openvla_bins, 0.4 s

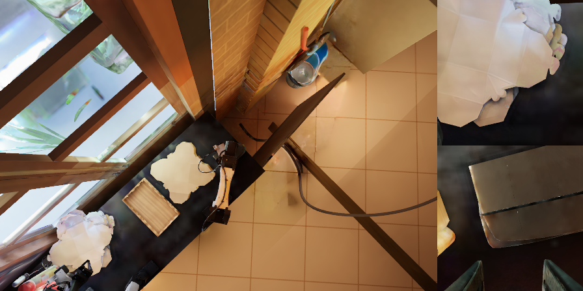R 38 86 1242, -6 4 100, 88 -47 7, 41. L -678 605 1043, -28 -26 92, 74 -67 4, 98. Camera 1382, 0 -8 -100

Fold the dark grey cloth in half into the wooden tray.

116 122 128 136 135 103 108 128 128 128 128 128 128 255
